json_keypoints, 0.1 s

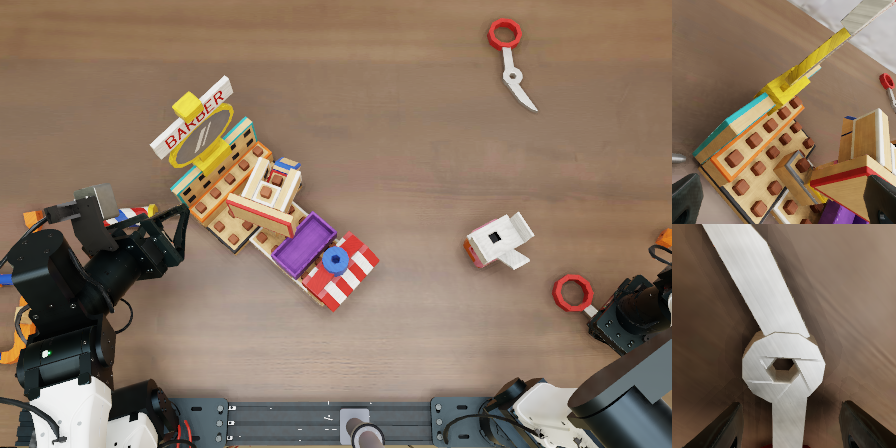R 143 -424 22, 0 1 -100, -70 72 1, 49. L 265 225 170, 81 -36 -46, -4 -82 57, 79. Camera 32 -2 896, 29 -1 -96, 0 -100 1
{"right": {"points": [142.9, -425.2, 141.9, 167.6, -448.3, 21.7, 119.2, -398.8, 22.2]}, "left": {"points": [168.2, 267.9, 225.8, 263.5, 184.1, 198.6, 267.2, 265.2, 141.8]}}

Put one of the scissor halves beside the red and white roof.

{"right": {"points": [145.8, -427.0, 137.8, 172.7, -449.6, 17.8, 123.2, -399.9, 17.9]}, "left": {"points": [168.2, 267.8, 225.7, 263.5, 183.8, 198.6, 267.1, 265.3, 141.5]}}
